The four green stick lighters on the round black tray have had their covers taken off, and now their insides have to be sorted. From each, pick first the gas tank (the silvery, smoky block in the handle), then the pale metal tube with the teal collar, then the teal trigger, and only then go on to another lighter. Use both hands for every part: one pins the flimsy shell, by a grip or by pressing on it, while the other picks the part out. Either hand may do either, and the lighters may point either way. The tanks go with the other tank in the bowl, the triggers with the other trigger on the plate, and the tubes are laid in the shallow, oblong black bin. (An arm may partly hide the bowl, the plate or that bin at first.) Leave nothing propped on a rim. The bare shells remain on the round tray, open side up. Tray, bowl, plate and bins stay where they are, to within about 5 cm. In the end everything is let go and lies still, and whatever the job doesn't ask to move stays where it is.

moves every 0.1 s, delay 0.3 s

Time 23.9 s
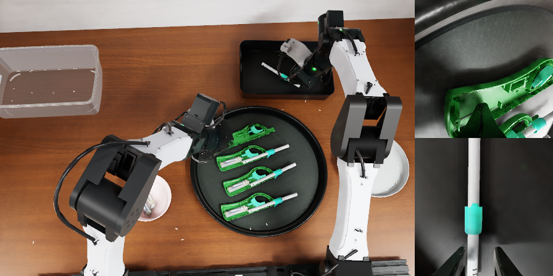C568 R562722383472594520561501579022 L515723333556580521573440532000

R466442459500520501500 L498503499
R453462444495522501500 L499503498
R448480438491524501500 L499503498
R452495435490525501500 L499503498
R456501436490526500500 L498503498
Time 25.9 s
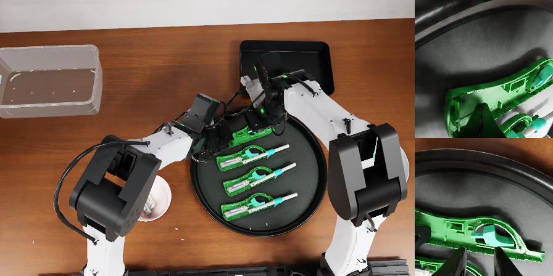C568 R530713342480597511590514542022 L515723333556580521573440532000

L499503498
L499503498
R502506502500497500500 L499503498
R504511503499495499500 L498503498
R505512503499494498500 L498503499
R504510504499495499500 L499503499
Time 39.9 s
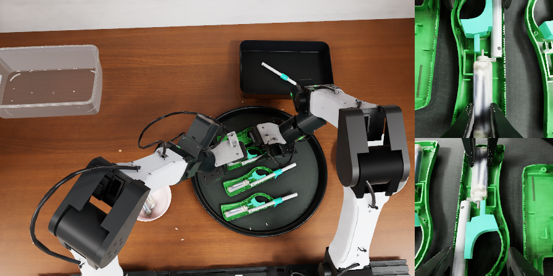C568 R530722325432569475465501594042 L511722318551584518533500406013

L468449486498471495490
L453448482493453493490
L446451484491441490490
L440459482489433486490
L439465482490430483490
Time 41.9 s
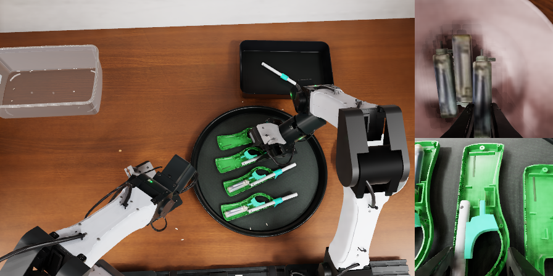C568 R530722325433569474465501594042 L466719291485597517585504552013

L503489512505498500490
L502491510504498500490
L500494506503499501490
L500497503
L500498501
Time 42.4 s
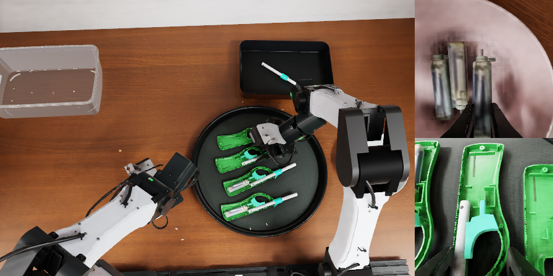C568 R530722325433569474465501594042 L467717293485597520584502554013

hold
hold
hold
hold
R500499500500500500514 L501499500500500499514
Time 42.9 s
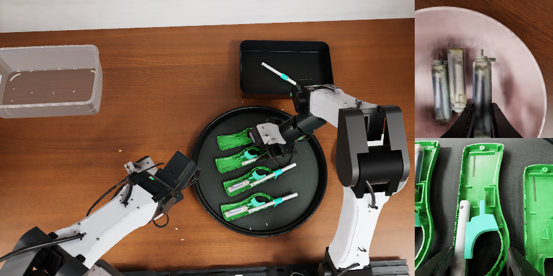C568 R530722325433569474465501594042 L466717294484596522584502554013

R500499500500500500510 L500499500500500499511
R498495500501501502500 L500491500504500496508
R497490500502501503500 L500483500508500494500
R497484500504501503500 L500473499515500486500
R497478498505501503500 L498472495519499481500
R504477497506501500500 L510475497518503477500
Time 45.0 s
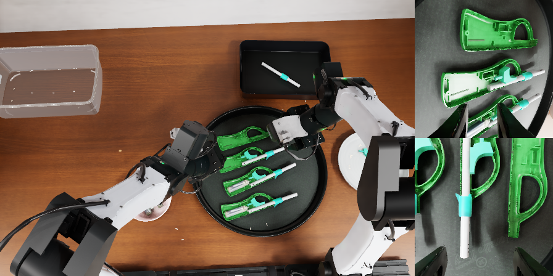C568 R547712330458590494465490593052 L510711318556576532572436527024

R497508493496499502500 L504504497499504498500
R497508493496499502500 L504503498499504498500
R497507494497499502500 L504503498499504498500
R497504495498499502500 L504504498499504498500
R497502495498499502500 L502504498500503499500
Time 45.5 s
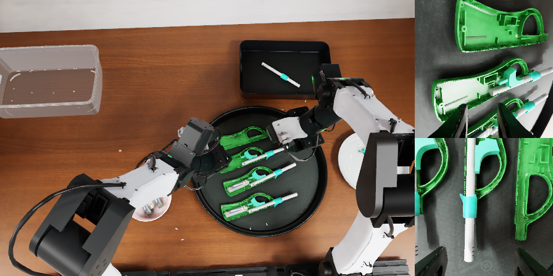C568 R547714330458590492465492593052 L511714318557577528572436527024

R498502496 L501502499
R498502497
R499501498
hold
hold
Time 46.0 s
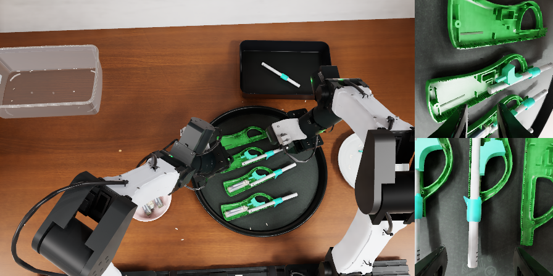C568 R547714329457590490464493593052 L512715317559576526572435525024

hold
hold
R500505498498501500472 L499509500498500501476
R500509496496502500472 L499514500497500502476
R500511496495503500488 L499516500497501503494
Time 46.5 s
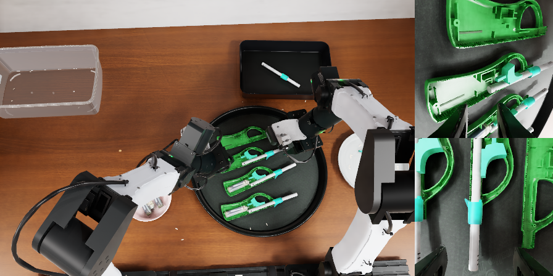C568 R547714328456589489464493593052 L512715317559576526572435525024

R500511497495502500500 L500511501498501502500
R499509500496502499500 L501507503499500501500
R499509501497501499500 L501506503499500501500
R498506502 L501505503
R498505504498501499500 L500504503499500501500
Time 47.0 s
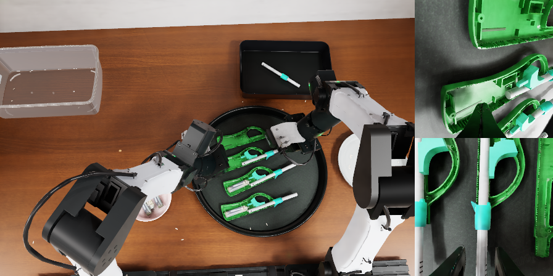C568 R547718326456588484464499593024 L512721316557579522575439527000

R498506504 L499504502
R499505505 L498505501498499501500
R499501507 L497505500
R499499508 L497505499
R498499508 L496505499
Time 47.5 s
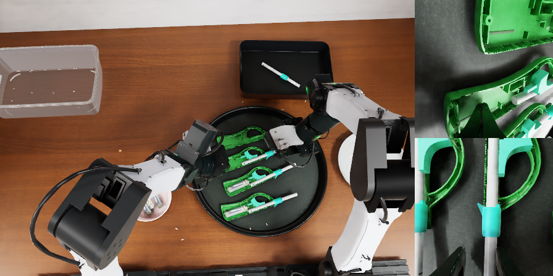C568 R547722325456588480464503593024 L512723316557580521575440527000

R499499508 L496505499
R498499508 L496505499
R499499507 L496504499
R499498507 L496504499
R499498505 L496504500
R499499503 L497504499
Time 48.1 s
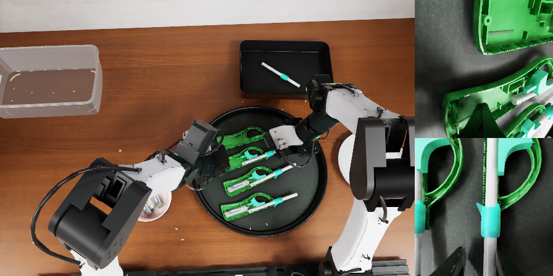C568 R547722326456588481465503594024 L512723317557580520575439527000

L497504500
L497504499
L497503499
L497503499
L498503499
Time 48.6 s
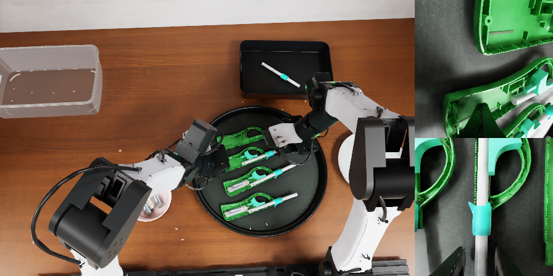C568 R546722327457588482465502594024 L512723317557580520575439528000

L498503500
L498503500
L498503499
L498503500
L498503499
L498503499
L498503499
R500500500499500500480 L498503499
R500500500499500500480 L498503499
R500500500500500500494 L498503499
L498503499
L498503499
L498503499
L498503499
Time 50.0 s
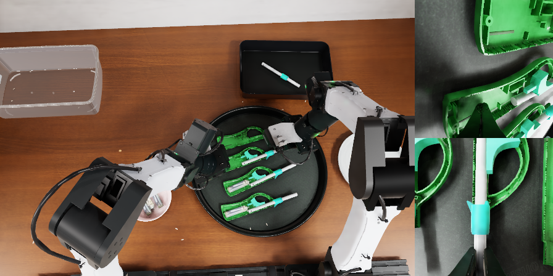C568 R546722327457588482465502594007 L512723317557580520575439528000

L498503499
L498503499
L498503499
L498503499
L498503499
L498503499
L498503499
L498503499
R500495499501500500500 L498503499
R500491498502500500500 L498503499
R501480498506500501500 L498503499
R501469498509500501500 L498503499
R508459516512509500500 L498503499
R515456533513518500500 L498503499
R524465555509530501500 L498503499
R531470573506538502500 L498503499
R534479582502542504500 L498503499
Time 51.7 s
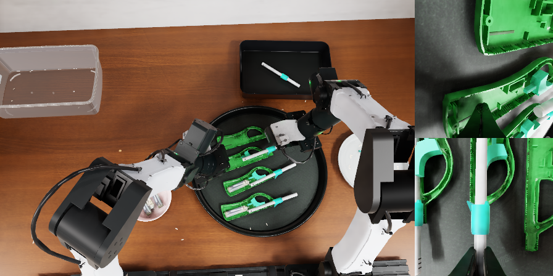C568 R547713330456590492469494595007 L512723317557580520575439528000

R533492579497544507500 L498503499
R532501577495543510500 L498503499
R532501578496543511500 L498503499
R530511572496540512500 L498503499
R528523565495536513500 L498503499
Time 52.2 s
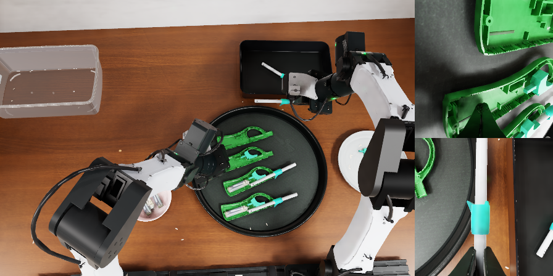C568 R560706365458588523522486596007 L512723317557580520575439528000

R520533541491528512500 L498503499
R514538523490521510500 L498503499
R508526510493513508500 L498503499
R505515508496508506500 L498503499
R505503507500504504500 L498503499
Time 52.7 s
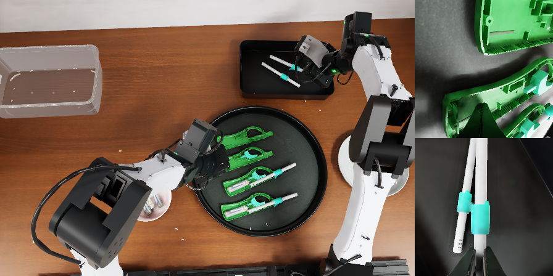C568 R568717384460586531555496583007 L512723317557580520575439528000

R505498506501503503500 L498503499
R505497505501502503500 L498503499
R505497505501502503500 L498503499
R505497505501502503500 L498503499
R505499503501502503500 L498503499
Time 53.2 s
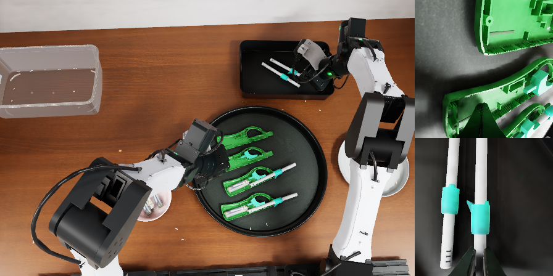C568 R568722385460587530559500581007 L512723317557580520575439528000

R504500502500502503500 L498503499
R503500501 L498503499
L498503499
L498503499
L498503499
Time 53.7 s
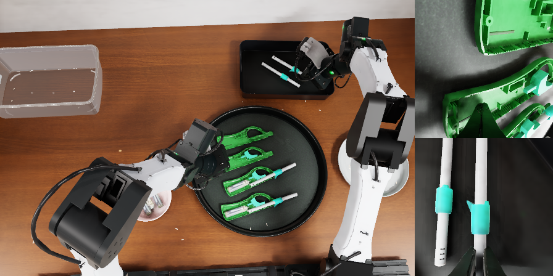C568 R569721386458585531561501579007 L512723317557580520575439528000

L498503499
L498503499
L498503499
L498503499
R500500500500500500516 L498503499
R500499500500500500516 L498503499
R500491500502500499510 L498503499
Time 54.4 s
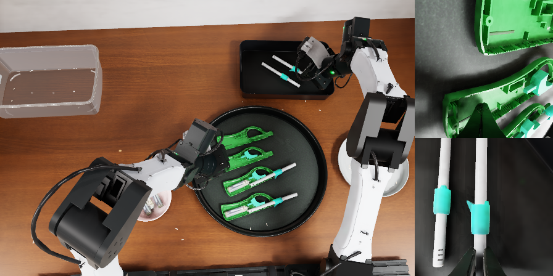C568 R569721386458585531561501579010 L512723317557580520575439528000

R500482500503500499500 L498503499
R494465491502504499500 L498503499
R489447483502509499500 L498503499
R476442463497515499500 L498503499
R464446449493519498500 L498503499
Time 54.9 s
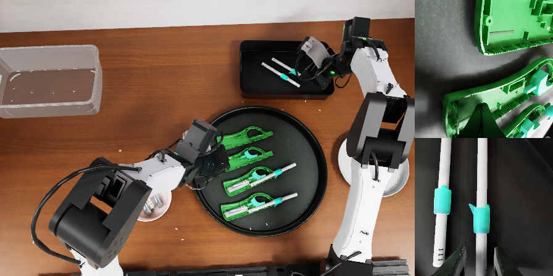C568 R569721385458585531562502579023 L512723317557580520575439528000

R452468435487522498500 L498503499
R450488430483525498500 L498503499
R455500427483527496500 L498503499
R460502428485528495500 L498503499
R461500429489525494500 L498503499
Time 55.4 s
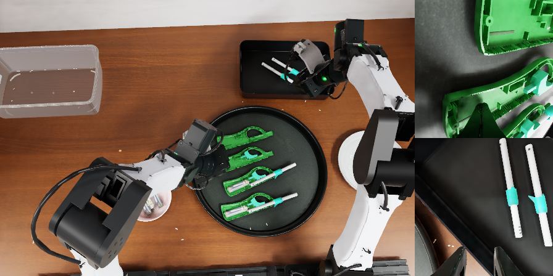C568 R554706364463589528576512564023 L512723317557580520574439528000

R461499430492523494500 L498503499
R465503437494518493500 L498503499
R469507443495514493500 L498503499
R482514465496510493500 L498503499
R493518482496506493500 L498503499
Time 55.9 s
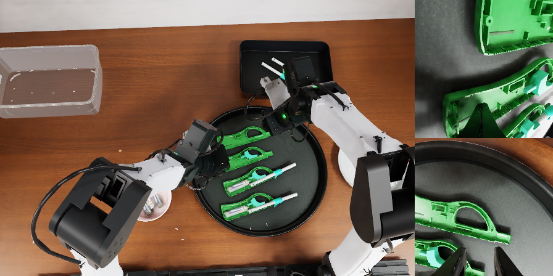C568 R533708334472594518589519542023 L512723317557580520574439528000

R502513494499504494500 L498503499
R504512496499502494500 L498503499
R503507496501501495500 L498503499
R503505497501500496500 L498503499
R503504497501500496500 L498503499
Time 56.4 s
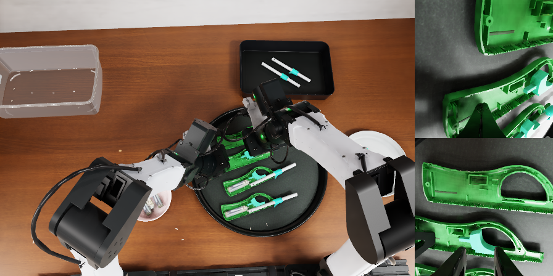C568 R527712326476596513592518534023 L512723317557580520574439528000

R503504497501499496500 L498503499
R503504496501499497500 L498503499
R503504496 L498503499
R503502496 L498503499
L498503499
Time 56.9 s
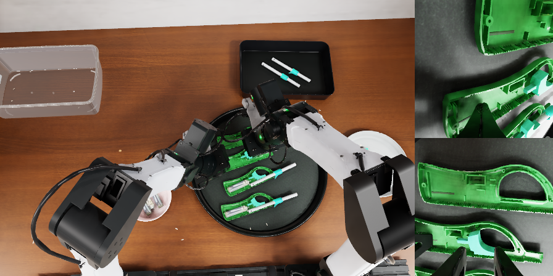C568 R527713326479597514593516534023 L512723317557580520574439528000

L498503499
L498503499
R499498500 L498503499
R499498501 L498503499
R499497501 L498503499
R499497501 L498503499
R499497501 L498503499
R499498501 L498503499
R499498501 L498503499
R499498501 L498503499
L498503499
L498503499
L498503499
R496504499499498499500 L498503499
R492508497498497499500 L498503499
R490511497497496498500 L498503499
R493515499496497498500 L498503499
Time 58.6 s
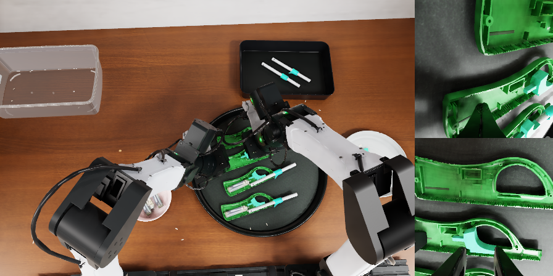C568 R528713325480597514593514534023 L512723317557580520574439528000

R495517501496498498500 L498503499
R496516504496499498500 L498503499
R496512505497500499500 L498503499
R496511506497500499500 L498503499
R496512506497500498500 L498503499
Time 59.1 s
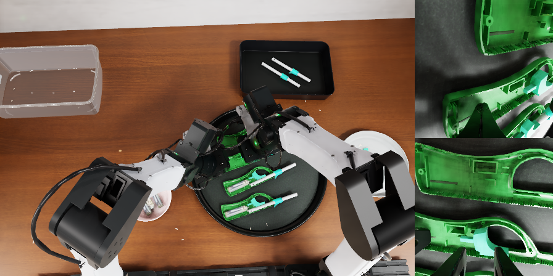C568 R526717323481598510592514537023 L512723317557580520574439528000

R496511506 L498503499
R497509505 L498503499
R498506504 L498503499
R498505505 L498503499
R498506504 L498503499
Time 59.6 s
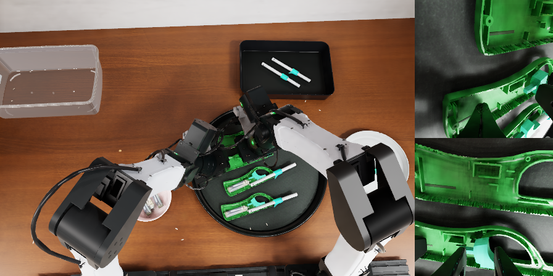C568 R525719324482598508592514537023 L512723317557580520574439528000

R498506504 L498503499
R499505502 L498503499
R500503501 L498503499
L498503499
L498503499
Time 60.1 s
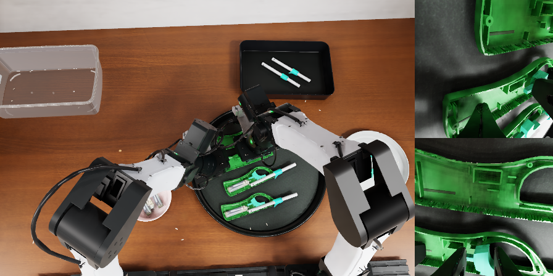C568 R524720325482598507592514537023 L512723317557580520574439528000

L498503499
L498503499
L498503499
L498503499
L498503499
L498503499
L498503499
R500500500500500500483 L498503499
R500500500500500500483 L497504499
R501500500500500500493 L497504499
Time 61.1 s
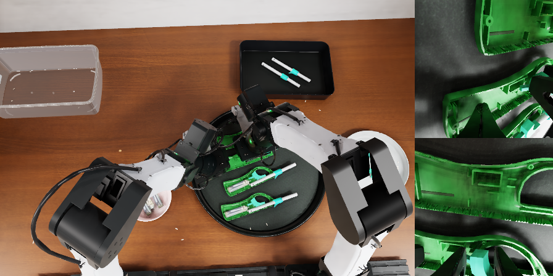C568 R524720325483598507592513537023 L512723317557580520574439528000

R501500500500500500494 L497504498
R501500500500500500494 L497504498
L497504498
L497504498
L497504498
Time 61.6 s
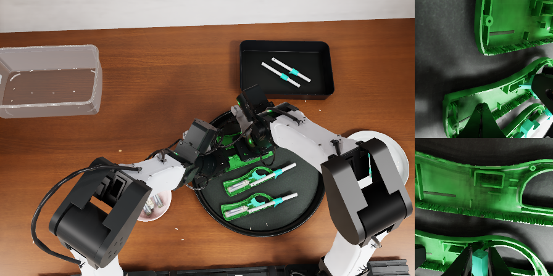C568 R524720325482598507592514538014 L512723317557580520574439528000

L497504498
L497504498
L497504498
L497504498
L497504498
L497504498
L497504498
R500496500501500501490 L497504498
R500492500502500501490 L497504498
R501482499505500503490 L497504498
R501473499507500504490 L497504498
R519467499510504504490 L497504498
R538467499510508503490 L497504498
R562477499509513501490 L497504498
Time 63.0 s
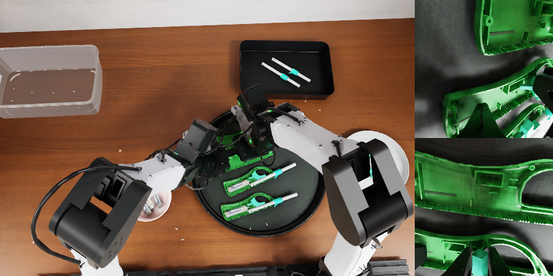C568 R524718325481598509591514538014 L512723317557580520574439528000

R573485500508515499490 L497504498
R578493498506516497490 L501494501502500500500
R577496498505516496490 L505484504505501498500
R577497498505516495490 L505475504507501497500
R577497498505515494490 L504467504509501496500
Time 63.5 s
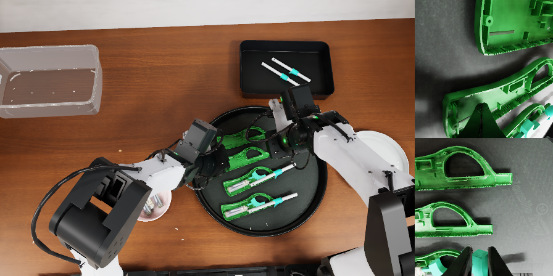C568 R548709325484596523597512519014 L512723317557580520574439528000

R578497498504515494490 L504462503510501495500
R577497498503515494490 L506458501510502492500
R577499498502514494490 L507461500509503492500
R577500502501513494490 L507466499508503493500
R574505505500511495490 L507472499506503493500
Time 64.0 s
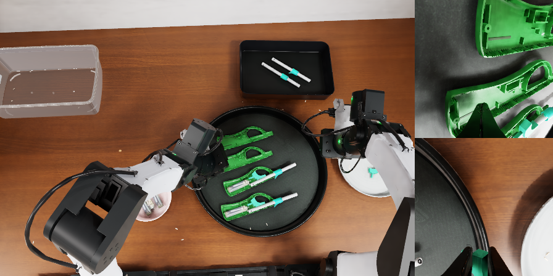C568 R583709324498596528599505490014 L511719317556579524575439527000

R570509507499510496490 L508474499506503494500
R550516506497505498490 L508475500505503494500
R533521506496502500490 L509474500506503493500
R516518505496499501490 L509474500506503493500
R508514506498498501490 L509474500506503493500
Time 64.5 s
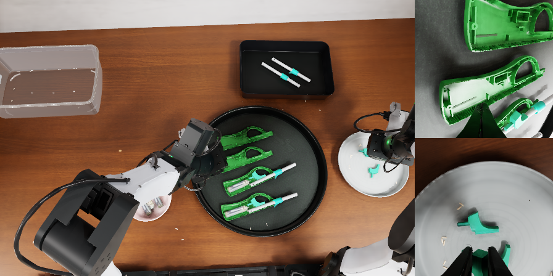C568 R612714323507597524595500469014 L510717317556579526574438526000

R506505506 L509477502505503494500
R504504504 L508485500503503495500
R503504502 L506493498501503497500
R503504502 L504496499
R503504502 L502497499
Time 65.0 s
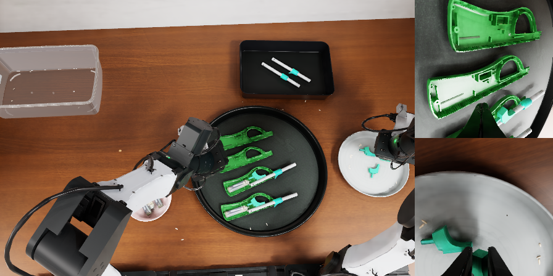C568 R615719324506598520595500470014 L511712318559575529572434523000

R503504502 L501498500
R502504501 L501498501
R500504500
R500504499
R499504498
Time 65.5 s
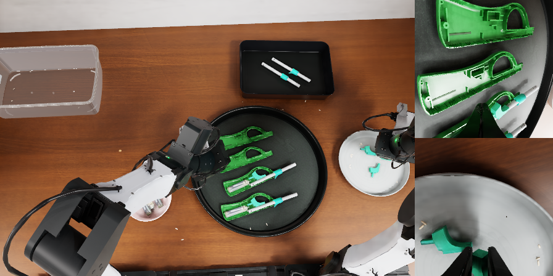C568 R616719325506598520596500470014 L512711317561574528571433522000

R499504498
R499504498
R499504498
R499503498499500501540 L500499501500500500522
R499503498499500500540 L500499501500500500522
R498492498502500499525 L502498498506506503515
R499477500505500496500 L503498494511512505500
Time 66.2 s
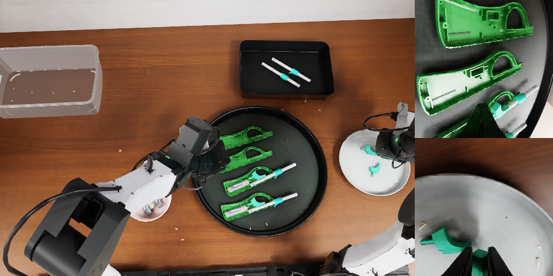C568 R616720325506598520596500471028 L512711317561574528571433522007

R479469497507487497500 L503498491518519508500
R460463495508473498500 L503500487523524511500
R438470493508455500500 L502504485526527513500
R421479495508441504500 L500507485527528515500
R414487493508432506500 L499508486527529516500
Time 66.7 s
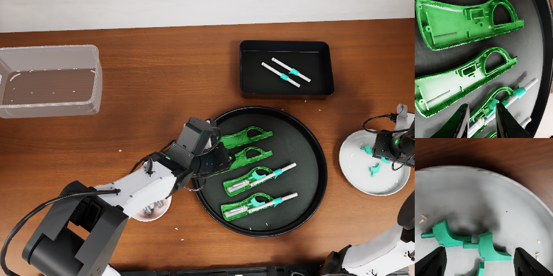C568 R611714323506597524599498483053 L514709316563572529576435495022

R415489492509429508500 L498507486528529516500
R417488493512428509500 L499506487529529516500
R418488493515428511500 L499507486529529516500
R417488492517428513500 L499508486528529516500
R416488491518429516500 L498508486528529516500
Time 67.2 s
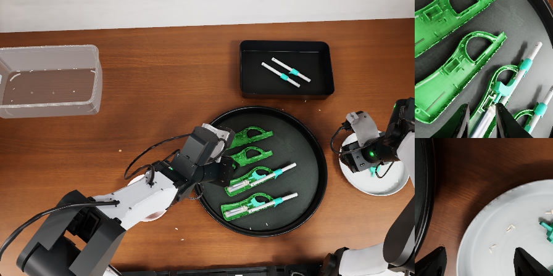C568 R585712320481596522584505554053 L516708312563572530575455452022

R414490489518429518500 L498508486528529516500
R415491490518430521500 L498509485528529516500
R419491493518436522500 L497514485520523514500
R423492494517443523500 L496519485512517512500
R444499492509461518500 L495521489506509510500
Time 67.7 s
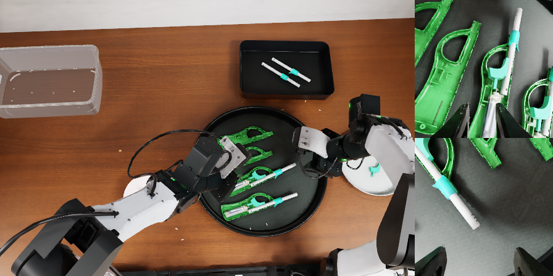C568 R554712316452588502507502600053 L518708307563571531554489416022

R465505491502478513500 L494522491501504508500
R482501495500490508500 L493521493499501506500
R488495498500495506500 L493520494498500505500
R489490501501497505500 L493519494498500505500
R489490500501498505500 L494518494497500505500
